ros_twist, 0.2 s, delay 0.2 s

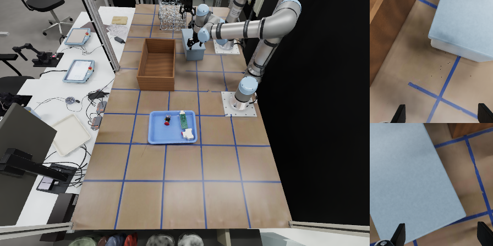R 410 -434 212, 2 22 -98, 96 -27 -4, 88. L 349 -28 208, 5 -20 -98, -89 -45 4, 88. Camera 468 1133 999, -4 -50 -86, -100 0 4

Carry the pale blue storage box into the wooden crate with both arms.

right_twist: {linear: {x: -0.020, y: -0.028, z: -0.028}, angular: {x: 0.04, y: -0.06, z: 0.26}}
right_gripper: {position: 0.088}
left_twist: {linear: {x: -0.013, y: -0.048, z: -0.029}, angular: {x: -0.04, y: -0.04, z: -0.17}}
left_gripper: {position: 0.088}
